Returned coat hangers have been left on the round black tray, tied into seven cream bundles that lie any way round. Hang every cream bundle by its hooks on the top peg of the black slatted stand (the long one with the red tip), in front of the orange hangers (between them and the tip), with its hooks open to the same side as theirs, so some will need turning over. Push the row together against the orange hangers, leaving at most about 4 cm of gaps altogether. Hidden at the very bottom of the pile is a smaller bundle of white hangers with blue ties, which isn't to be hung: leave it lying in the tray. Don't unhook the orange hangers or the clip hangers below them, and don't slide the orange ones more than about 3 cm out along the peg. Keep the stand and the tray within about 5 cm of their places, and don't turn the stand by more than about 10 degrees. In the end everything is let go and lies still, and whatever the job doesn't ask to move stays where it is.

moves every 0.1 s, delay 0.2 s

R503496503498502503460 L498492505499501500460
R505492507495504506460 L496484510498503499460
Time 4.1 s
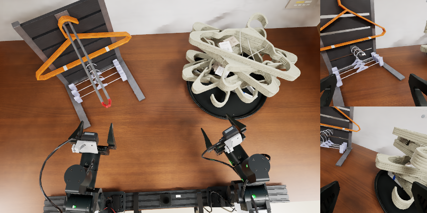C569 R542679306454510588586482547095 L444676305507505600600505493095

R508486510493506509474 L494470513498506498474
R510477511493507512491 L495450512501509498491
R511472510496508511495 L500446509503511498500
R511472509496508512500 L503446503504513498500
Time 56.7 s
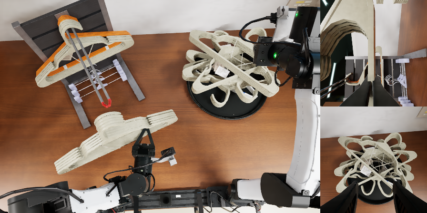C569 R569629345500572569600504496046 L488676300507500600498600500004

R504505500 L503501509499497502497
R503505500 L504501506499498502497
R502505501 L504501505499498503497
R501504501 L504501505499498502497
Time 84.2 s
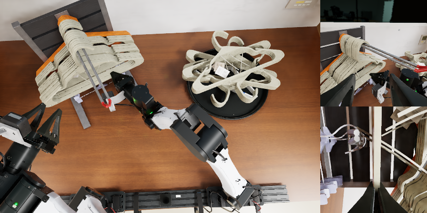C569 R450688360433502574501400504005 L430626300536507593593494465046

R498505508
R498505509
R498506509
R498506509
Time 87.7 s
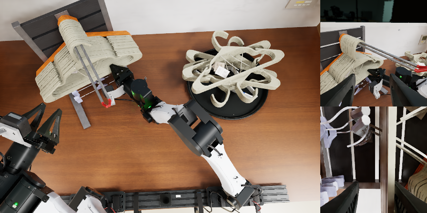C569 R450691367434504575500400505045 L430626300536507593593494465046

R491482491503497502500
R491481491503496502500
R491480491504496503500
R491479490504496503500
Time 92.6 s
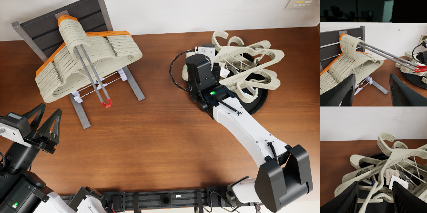C569 R540671359522555581598489482045 L430626300536507593593494465046

R537493503495520522500
R536494503495520522500
R535497504495520521500
R535503504493520521500
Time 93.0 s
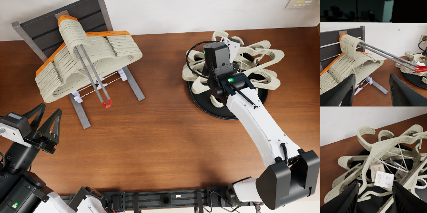C569 R551668359525564572594503465045 L430626300536507593593494465046

R534507503492520520500
R534510503491520520500
R533509503491519520500
R534509503491519520500
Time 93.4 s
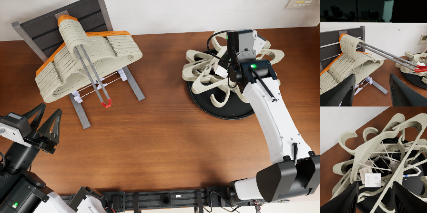C569 R564663357524575562581520444045 L430626300536507593593494465046

R533509502492519520500
R531510502492518518500
R522511503494514514500
R519512504494512512500
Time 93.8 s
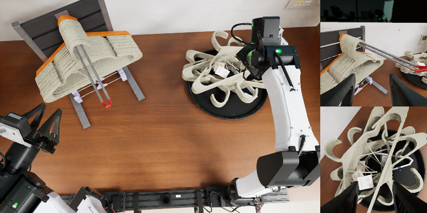C569 R576661356520584551564528428045 L430626300536507593593494465046

R517513503494511511500
R518513503494510510500
R517514502494509508500
R513514503494507506500
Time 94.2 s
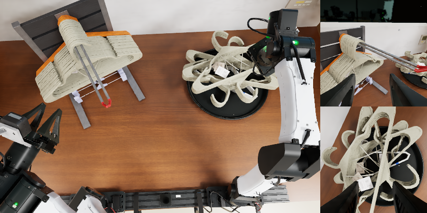C569 R581660355515588546552533421045 L430626300536507593593494465046

R512514503495507505500
R513515503494507505500
R515515501494507506500
R516515502494507506500
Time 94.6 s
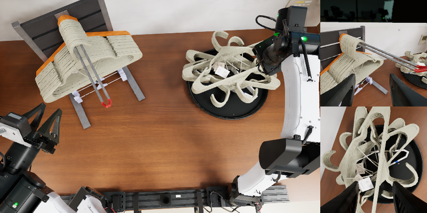C569 R584660355512589543545534418045 L430626300536507593593494465046

R513515502494506505500
R510515503495505503500
R507515503495504502500
R507515503495503502500
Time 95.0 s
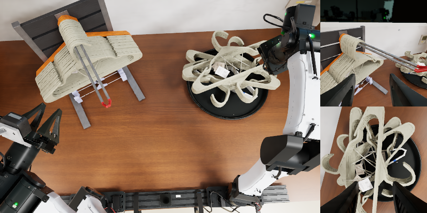C569 R586660354510591541541534415045 L430626300536507593593494465046

R507515503495503501500
R508516503495503501500
R507514502496503501500
R505507500498502500500
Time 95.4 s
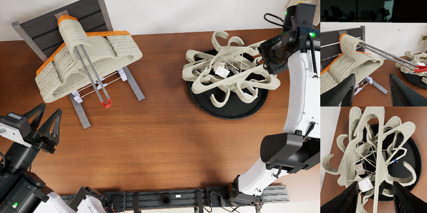C569 R587661355509591540539534414045 L430626300536507593593494465046

R502502499
hold
hold
R503512506497500500500
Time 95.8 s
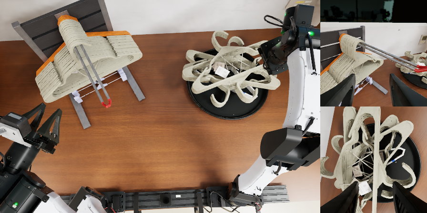C569 R588664355509592538537532413045 L430626300536507593593494465046

R505523512494500501500
R508535518491500502500
R508541519490499502500
R506530515493499501500
R504526512494498501500
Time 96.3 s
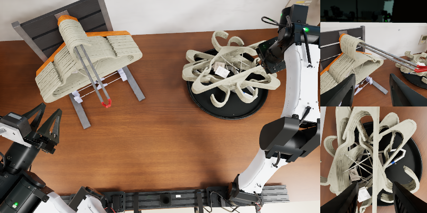C569 R589670358508594532536528411045 L430626300536507593593494465046

R504522511495498501500
R504520510496498501500
R503521508497498500500
R502518506
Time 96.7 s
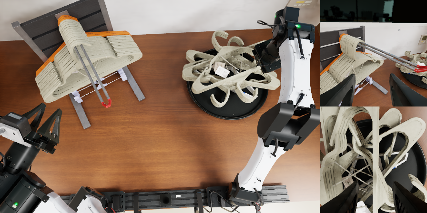C569 R591681363506597524535520409045 L430626300536507593593494465046

R502516506
R501517501497498500500
R501517500497498501500
R501517500497498500500
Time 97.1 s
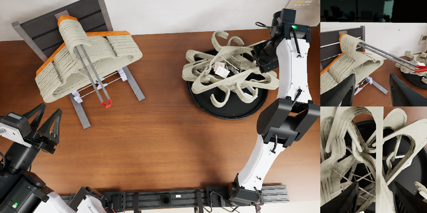C569 R592685365506597524535520408045 L430626300536507593593494465046

R501517501498498500500
R500519500498497500500
R500519500497497500500
R500517499497497500500
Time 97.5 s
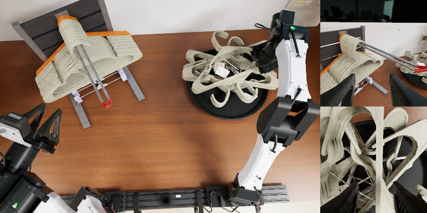C569 R592688366506597523535520408045 L430626300536507593593494465046

R500513499498498500500
R500512499498498500500
R500510498497498500489
R500509499498498500489
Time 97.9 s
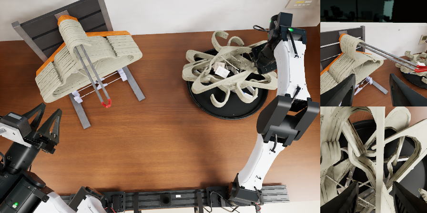C569 R593690366506597523535519408045 L430626300536507593593494465046

R500509499498498500494
R500508499498498500500
R500508499
R500507499
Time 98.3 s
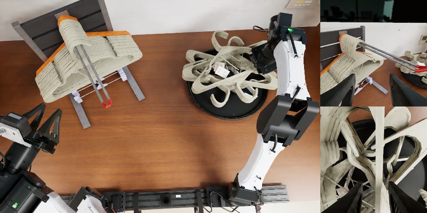C569 R593691366506597523535519408034 L430626300536507593593494465046

R500504499499499500466
R500501500500499500466
R500500500500500500490
R499499500500500501495
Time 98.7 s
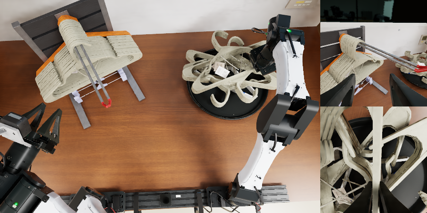C569 R593693366506598521537517409008 L430626300536507593593494465046

R499499500500500501495
R499499500500500501495
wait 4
R500487501
R500475501
R500462504504500500495
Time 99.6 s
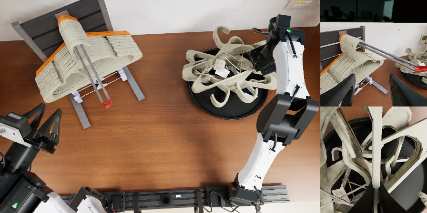C569 R593693366506598521537517409005 L430626300536507593593494465046

R499451507508500499495
R489450503512500501495
R480456499515499503495
R468463490517499506495
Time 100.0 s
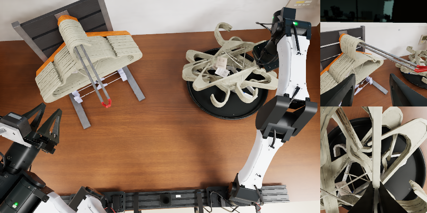C569 R593685364505598518537515408005 L430626300536507593593494465046

R458459483520499507495
R454459482519499508495
R452467482517499508495
R453477481516499509495
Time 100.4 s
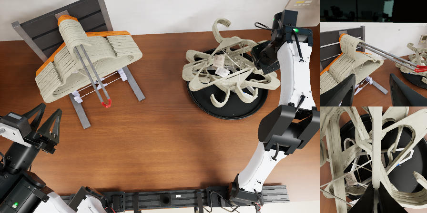C569 R586680362502595530537527411005 L430626300536507593593494465046

R452483478515500509495
R463481483512500508495
R463480484513501508495
R461482484516501508495
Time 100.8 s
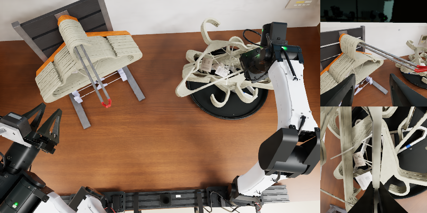C569 R573678356495591542537540416005 L430626300536507593593494465046

R454484477516500509495
R464482481513500508495
R466483481513500509495
R464486481514501509495
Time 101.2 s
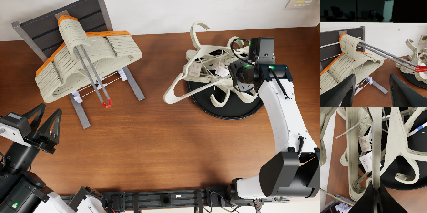C569 R562678351490585552536552422005 L430626300536507593593494465046

R457489475515500509495
R467486481512500508495
R471486481512501508495
R470488482514502509495
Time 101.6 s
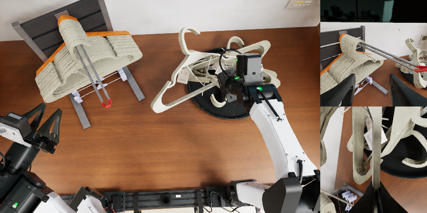C569 R552678346483578560535561429005 L430626300536507593593494465046

R463491476515501509495
R473489481512502508495
R475490481512503508495
R473490480514503509495
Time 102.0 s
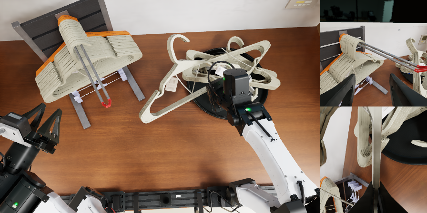C569 R540679338476569568533572438005 L430626300536507593593494465046

R467492475515501510495
R478490481512502509495
R480491482512503510495
R477490480514503511495
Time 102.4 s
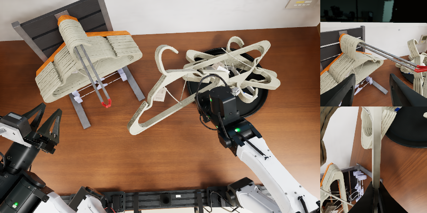C569 R530680332470561574530579447005 L430626300536507593593494465046

R471492474515502511495
R481491481511503509495
R484491482511504510495
R481489480514504512495
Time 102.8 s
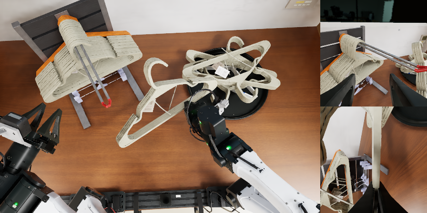C569 R520681325463549579526587458005 L430626300536507593593494465046

R475489474515502513495
R486491481510504510495
R487491483509505510495
R482490481511505511495
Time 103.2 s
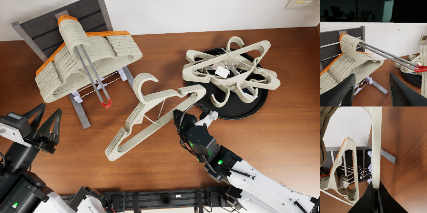C569 R510681317456536582521593470005 L430626300536507593593494465046

R475492476512502511495
R487496483508504508495
R488496485507505507495
R482491484509504508495
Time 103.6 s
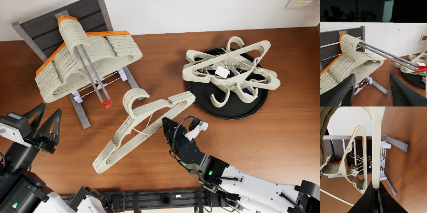C569 R499680309450521584513598483005 L430626300536507593593494465046

R475490481509502508495
R486494487507503505495
R488490493506504504495
R486484496506503506495
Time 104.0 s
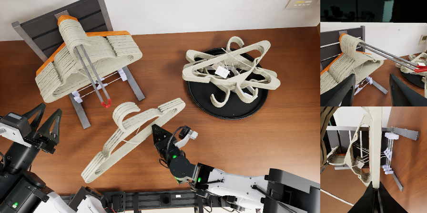C569 R491681303447512584507599491005 L430626300536507593593494465046

R482482496506502507495
R482479496506501508495
R488480497505501507495
R491481499503501506495
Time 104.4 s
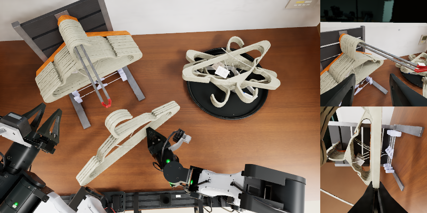C569 R486682302448507585507600496005 L430626300536507593593494465046

R491480501502501507495
R489478501502500508495
R489480502502500507495
R489480502502500507495
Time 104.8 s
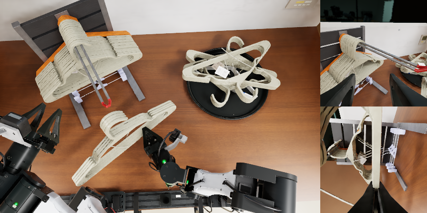C569 R483681302448505585506600498005 L430626300536507593593494465046

R489480502502499507495
R491480501502499507495
R493481500502499507495
R494482499502499507495
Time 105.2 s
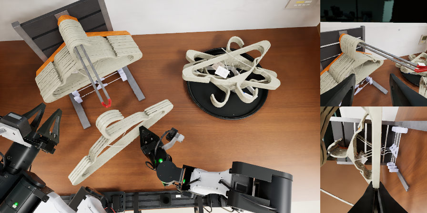C569 R481680303448505585506600498005 L430626300536507593593494465046

R495482499501500507495
R495481499501500508495
R496481500501500508495
R498484500501500507495
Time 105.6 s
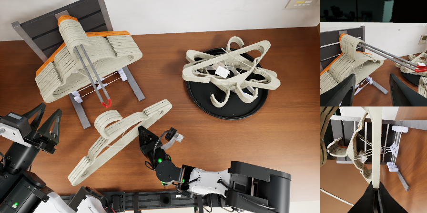C569 R480680303447504585506600499005 L430626300536507593593494465046

R500488500501500505495
R500490500500500504495
R501492500500500503495
R500494500
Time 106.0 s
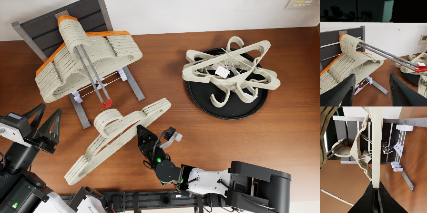C569 R479677303447502585503600500005 L430626300536507593593494465046

hold
hold
hold
hold
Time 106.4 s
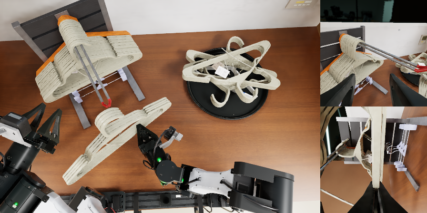C569 R479675303447500585500600500005 L430626300536507593593494465046

R499501502
R498501505500499501495
R496501507
R496502505
